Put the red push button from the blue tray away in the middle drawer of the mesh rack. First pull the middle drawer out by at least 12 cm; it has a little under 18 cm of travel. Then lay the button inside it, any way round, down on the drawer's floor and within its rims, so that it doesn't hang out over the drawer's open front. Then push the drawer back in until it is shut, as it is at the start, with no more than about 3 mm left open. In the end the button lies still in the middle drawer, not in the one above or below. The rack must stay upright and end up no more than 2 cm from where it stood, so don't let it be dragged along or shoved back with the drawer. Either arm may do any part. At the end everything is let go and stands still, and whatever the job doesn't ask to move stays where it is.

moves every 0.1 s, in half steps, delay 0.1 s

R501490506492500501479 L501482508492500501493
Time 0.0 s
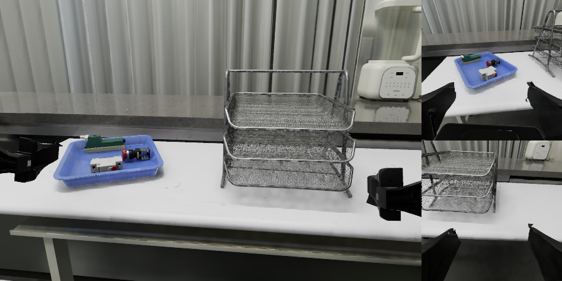C517 R564538334510529595599496491100 L427531354521521596597507477100

R502478512486500502479 L504466514484500504493
R504454540471500506470 L512424541467500507491
R505428564461502510479 L520372568459500508494
R507430596456508516473 L527362607453502511491
R506444616453514523482 L533378631449504513494
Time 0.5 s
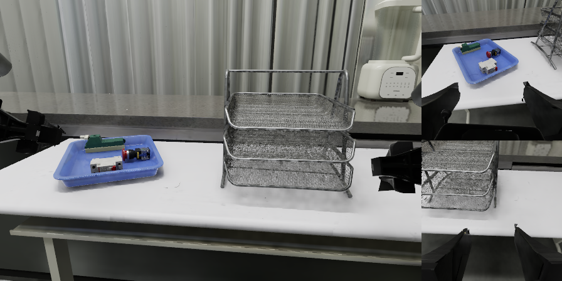C517 R564534340508549587600499491057 L428524360518544588597508476087

R507474624455520523484 L537418650450514521492
R506494626461524522491 L539446660453522523495
R506504598472520516500 L537476660461536526493
R504502572481516509500 L536496658467548525495
R503494538492508501500 L531510647478560519493
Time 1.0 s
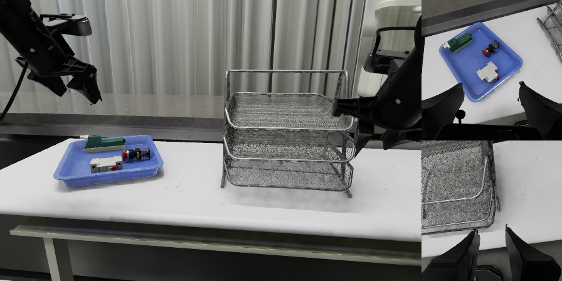C517 R564533363508575566596511475036 L434517392516578561590513459075

R504486516 L528518640484568512500
R506482503 L522526628493574505494
R506478501 L523528620500576498500
R506478501 L519530606507576491500
R506478501 L520530596510574486500
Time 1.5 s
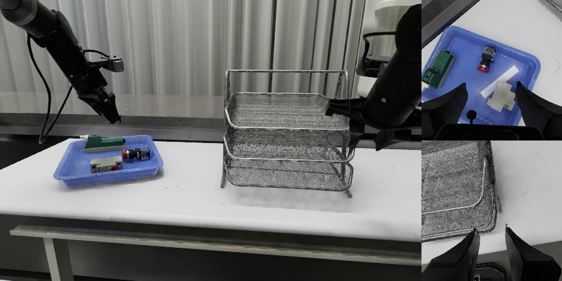C517 R564535366509577563595512472036 L436538425533588534557510418066

R506478499 L520504568512560484500
R506478499 L522478543512546484500
R506478499 L527440516512528484500
R506478499 L528414500512518484500
R506478499 L529402492510510486500
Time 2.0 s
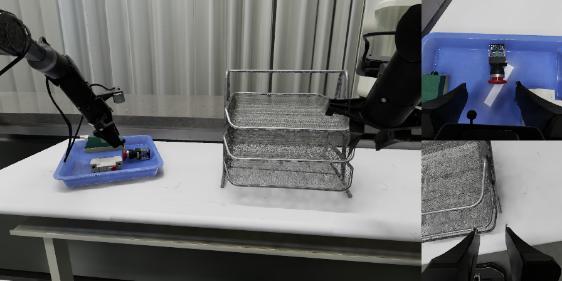C517 R564535366509577563595512472036 L434554436543587524535509407066

R506478499 L531400490510508486500
R506478499 L529400490510508486500
R504480499 L529402490510508486500
R502484500 L529402488510508486500
R502490500 L529402490510508486500
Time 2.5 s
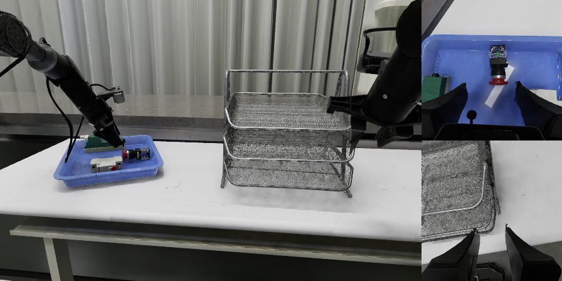C517 R565533366510577563596510472036 L434553436543587525534509406066

R502492500 L529402488508508487500
R502492500 L529402488508506487500
R500494500 L529402488508506487500
R500494500 L529402488508506487500
R500494500 L529402488508506487500
R502494500 L529402488508506487500
R502494500 L529402488510506486500
R500494500 L529402488510506486500
R500494500 L529402488508506487500
R500494500 L528404486508508487500
R502494500 L528402486508508487500
R502494500 L529402488508506487500
R500494500 L529402488508506487500
R500494500 L529402488510506486500
R500494500 L529402488508506487500
R500494500 L529402488508506487500
R502494500 L528402486508508487500
R503502510 L529402488508506487500
R503510520 L529402488508506487500
R506524540 L529402488508506487500
R508534555 L529402488510506486500
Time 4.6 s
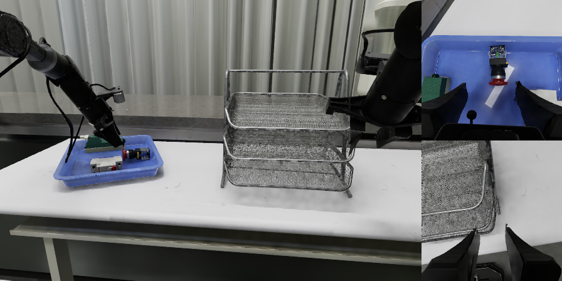C517 R565534367510577563596510473036 L434553436543587524534509406066

R510534557506500501494 L529402488510506486500
R509530551506502501494 L529404488508506487500
R509518537506502501500 L528402486508508487500
R508510527506502501500 L528402486508508487500
R506500517506500501481 L529402488508506487500
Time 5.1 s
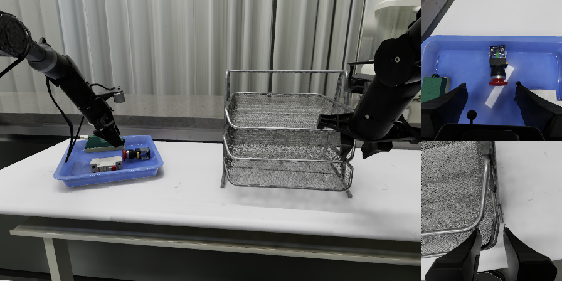C517 R566542376510577562596510473031 L434553436544587524534509406066

R506494511506500501481 L529402488508506487500
R505490507506500499478 L527402488508506487500
R503490508506502499486 L529402488510506486500
R501490508506500499492 L529402488510506486500
R501488506506498499492 L529402488508506487500
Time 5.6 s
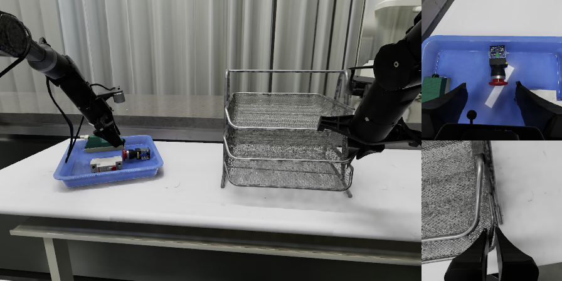C517 R567543377510577563595511471009 L434553436544587524534509406066

R498490498506496499492 L529404488508508487500
R497490492504496497492 L528404486508508487500
R494494473 L529402488508506487500
R491496453 L529402488510506486500
R490498431 L527402488510506486500
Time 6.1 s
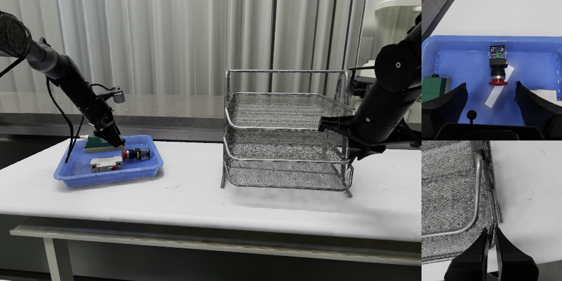C517 R566543373510577563595511471008 L434553436544587524534509406066

R491500419 L529402488508506487500
R489502409500496498492 L528402486508508487500
R489504407 L528402486508508487500
R489506407497496496492 L529402488508506487500
R487506407497496494492 L527402488510506488500
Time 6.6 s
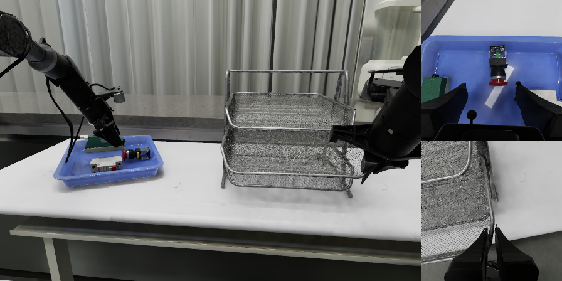C517 R564543358510577564595512471008 L434553436544587524534509406066

R490506417497496494492 L527402488510506488500
R492508428497496494492 L529402488508506487500
R495508450497496494492 L529402488508508487500
R499508464497496492492 L528402486508508487500
R501506480497496492492 L529402488508506487500
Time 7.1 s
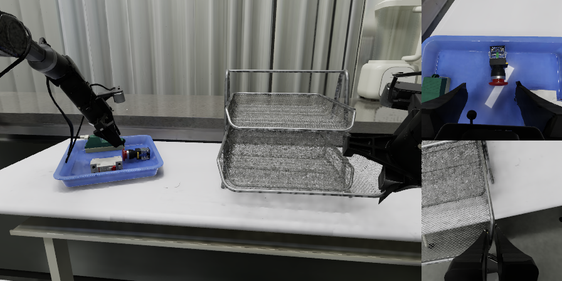C517 R562543342511577563595511470008 L434553436544587524534509406066

R503506490497494492492 L529402488509506489500
R503506495497494494522 L527402488509506489500
R504506497497494492522 L527404488508506487500
R502506500497494494526 L527404488508506487500
R502508500497498496513 L529402488510506486500
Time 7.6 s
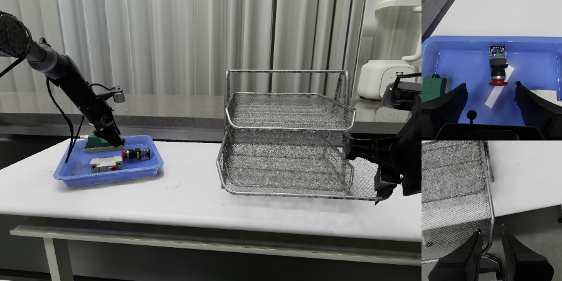C517 R562543341511576564596510472030 L434553436544587524534509406066

R501498492497498496506 L529402488509506489500
R498488486 L529404488509506489500
R499480480 L528404486508508487500
R501476478498500498500 L526402486508506487500
R504486483 L526404486508506487500
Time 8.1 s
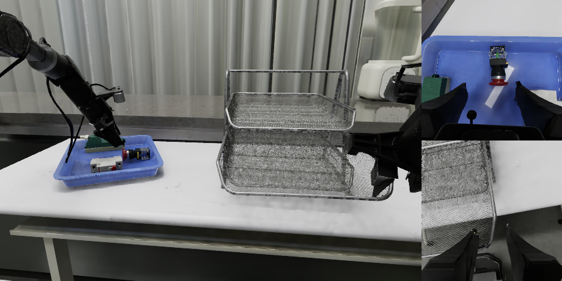C517 R561540340510575565596510473039 L434553436544587524534509406066

R505498489 L529404488508506487500
R503506494495500497500 L528402486508508487500
R504506497495500495500 L528404486508508487500
R504506497495500497500 L528404486508508487500
R506506499495500495500 L527402488510506488500
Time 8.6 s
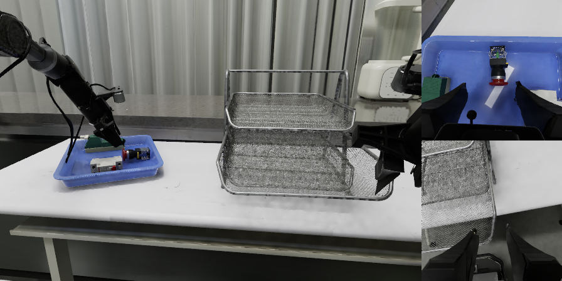C517 R561538338509574566596512473039 L434553436544587524534509406066

R506506499495500495500 L527402488510506488500
R506506499495500495500 L529404488508506487500
R506506499495500495500 L528404486508508487500
R506506499495500495500 L528404486508508487500
R506506499495500495500 L528404486508508487500
R506506499495500495500 L529402488509506489500
R506506499495500497500 L529402488509506489500
R504504501 L529404488508506487500
R502504500 L527404488508506487500
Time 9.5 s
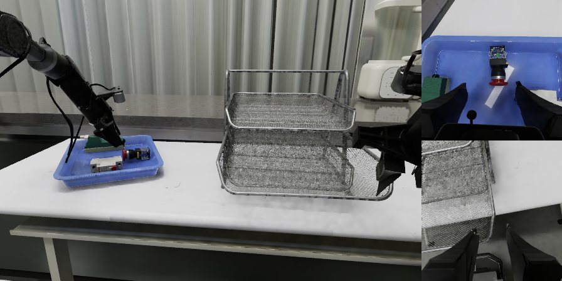C517 R561538338510575566596510473039 L434553436544587524534509406066

L527402488508506487500
R500504500 L529402488508506487500
L529402488509506489500
R500504500 L529402488510506488500
R498504500 L527404488508506487500
